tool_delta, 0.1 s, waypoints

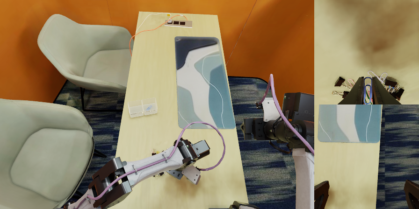R 352 604 257, 0 89 46, 100 -1 2, 90. L 90 843 164, -2 100 0, -52 -2 -85, 9. Camera 899, 1 87 50, 100 -1 0

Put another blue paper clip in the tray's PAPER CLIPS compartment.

R500500500 L491487475505501488492
